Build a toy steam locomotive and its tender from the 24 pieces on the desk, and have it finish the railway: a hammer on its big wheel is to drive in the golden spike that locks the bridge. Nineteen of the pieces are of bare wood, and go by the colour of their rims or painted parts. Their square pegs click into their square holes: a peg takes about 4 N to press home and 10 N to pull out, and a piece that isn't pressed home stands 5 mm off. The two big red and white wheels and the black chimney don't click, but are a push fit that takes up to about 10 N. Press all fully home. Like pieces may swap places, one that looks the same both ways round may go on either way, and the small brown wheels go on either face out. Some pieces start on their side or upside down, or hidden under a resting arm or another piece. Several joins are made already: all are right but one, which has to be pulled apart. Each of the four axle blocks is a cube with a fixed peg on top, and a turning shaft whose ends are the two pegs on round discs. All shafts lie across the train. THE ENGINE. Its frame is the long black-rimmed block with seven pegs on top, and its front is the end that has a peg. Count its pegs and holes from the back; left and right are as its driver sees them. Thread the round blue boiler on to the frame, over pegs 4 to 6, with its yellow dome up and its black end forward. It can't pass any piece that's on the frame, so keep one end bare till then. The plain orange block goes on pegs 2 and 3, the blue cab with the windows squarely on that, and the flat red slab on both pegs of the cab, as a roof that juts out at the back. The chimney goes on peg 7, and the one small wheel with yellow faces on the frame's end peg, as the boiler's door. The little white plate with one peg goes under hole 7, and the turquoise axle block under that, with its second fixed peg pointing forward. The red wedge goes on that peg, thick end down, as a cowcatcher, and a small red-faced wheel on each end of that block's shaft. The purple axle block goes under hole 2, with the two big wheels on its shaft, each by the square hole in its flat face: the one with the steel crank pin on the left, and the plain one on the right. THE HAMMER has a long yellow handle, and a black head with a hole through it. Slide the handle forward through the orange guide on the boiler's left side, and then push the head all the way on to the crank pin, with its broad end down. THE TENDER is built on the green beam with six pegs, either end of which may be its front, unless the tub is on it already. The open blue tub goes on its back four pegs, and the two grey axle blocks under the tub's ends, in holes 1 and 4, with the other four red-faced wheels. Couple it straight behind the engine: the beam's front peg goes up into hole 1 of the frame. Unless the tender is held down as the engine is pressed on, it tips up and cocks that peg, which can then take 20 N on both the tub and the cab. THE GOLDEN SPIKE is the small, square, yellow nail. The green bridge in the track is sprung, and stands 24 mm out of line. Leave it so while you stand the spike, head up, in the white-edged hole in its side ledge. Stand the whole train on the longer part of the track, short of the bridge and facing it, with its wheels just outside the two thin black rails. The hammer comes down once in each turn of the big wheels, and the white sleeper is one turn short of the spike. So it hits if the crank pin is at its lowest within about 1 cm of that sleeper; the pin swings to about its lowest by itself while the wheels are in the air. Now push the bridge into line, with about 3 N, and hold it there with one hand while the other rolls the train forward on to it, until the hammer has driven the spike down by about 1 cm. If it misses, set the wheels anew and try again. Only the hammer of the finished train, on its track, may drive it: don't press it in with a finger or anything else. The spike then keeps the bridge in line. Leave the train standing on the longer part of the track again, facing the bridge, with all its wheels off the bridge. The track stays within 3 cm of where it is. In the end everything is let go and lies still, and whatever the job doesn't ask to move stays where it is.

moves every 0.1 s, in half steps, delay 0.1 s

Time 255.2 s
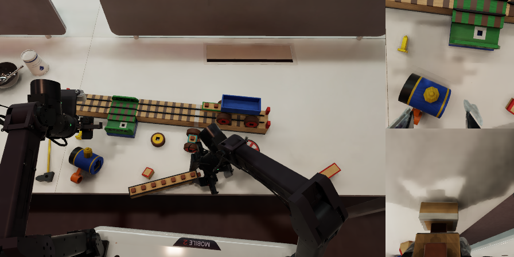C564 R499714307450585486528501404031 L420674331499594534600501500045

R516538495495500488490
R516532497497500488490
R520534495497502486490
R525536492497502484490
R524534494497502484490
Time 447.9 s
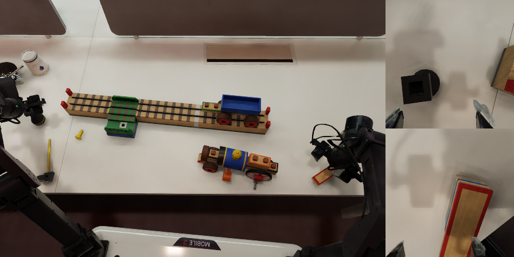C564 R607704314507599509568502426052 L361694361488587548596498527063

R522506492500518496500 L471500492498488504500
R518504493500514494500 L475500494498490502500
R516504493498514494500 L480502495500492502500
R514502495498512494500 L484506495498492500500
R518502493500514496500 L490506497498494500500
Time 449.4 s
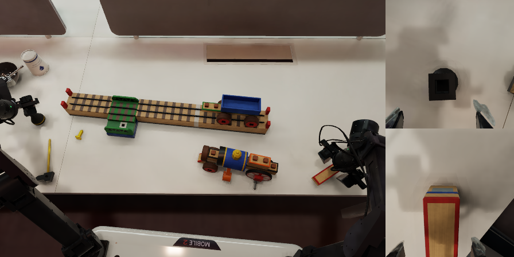C564 R612706312511599507552500415052 L356694359483587546594501534063

hold
hold
R502522502
R504538504
R504536504
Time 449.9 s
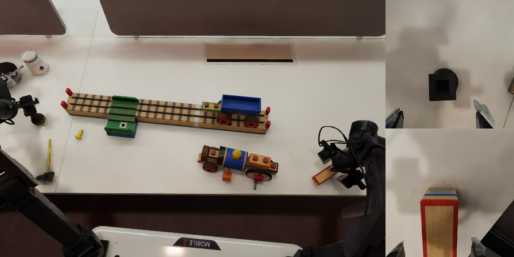C564 R612708312511599506552499415052 L356694359483587546594501534063

R506530506
R506526506
R506528504
R504518502
R502514502
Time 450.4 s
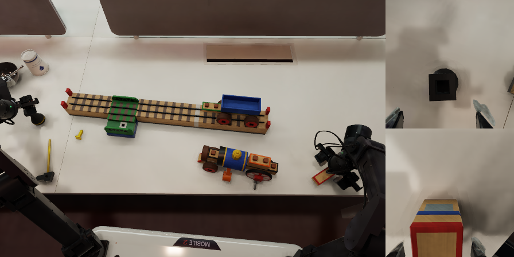C564 R613715312512599506552499415052 L356694359483587546594501534063

R502514502
R502518500
R502518500
R504518502
R502514502
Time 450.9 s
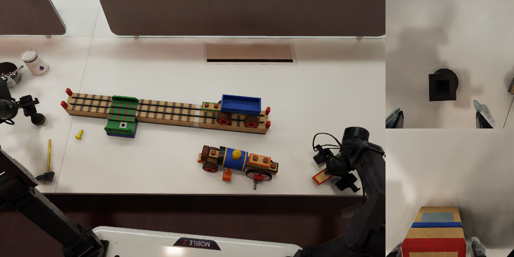C564 R613718312512599506552500414052 L356694359483587546594501534063

R502506502
hold
hold
hold
R500502500500500502460
R500502500500500502460
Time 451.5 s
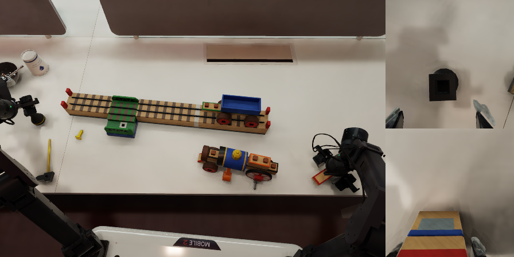C564 R614720312512599506552499414045 L356694359483587546594501534063

R500500500500500502462
R500500502500500500470
R500500502500500500470
R500500500500500500470
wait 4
R500478500
R500456500
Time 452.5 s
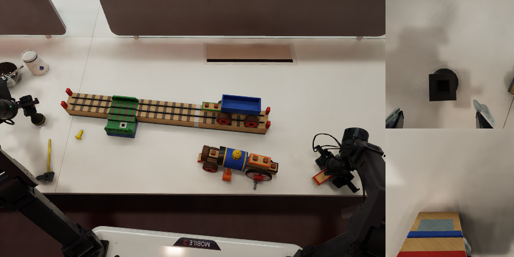C564 R614720312511599506551499414031 L356694359483587546594501534063

R494436500500496500490
R490426501500492500490
R478430504498478502490
R469436508496466502490
R459444511494458502490
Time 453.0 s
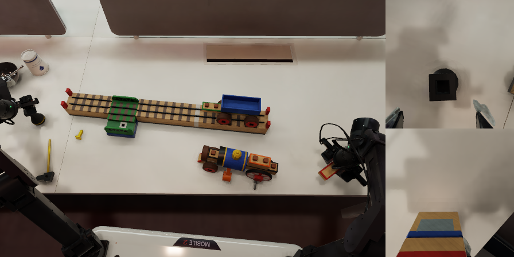C564 R612706314511599507558500418031 L356694359483587546594501534063

R459450511496456500490
R459456509496456500490
R458458507496456500490
R458460507496456500490
R458462505498456502490
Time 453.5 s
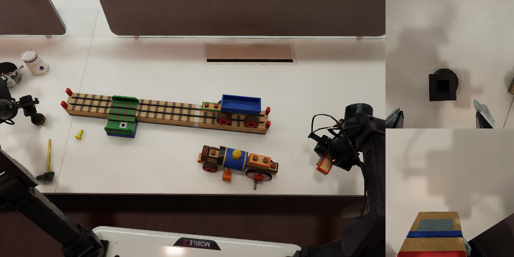C564 R603695318507599508582498442031 L356694359483587546594501534063

R458466503498454502490
R456468503498454500490
R456468503498454500490
R458468501498456500490
R458470499498456500490
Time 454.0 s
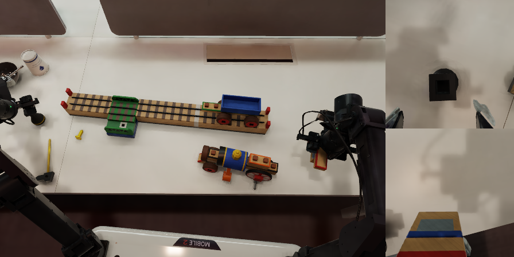C564 R594688320504600509597499474031 L356694359483587546594501534063

R458474499498456500490
R456474497498454502490
R458476497498454502490
R456478495498454502490
R458480495498456500490
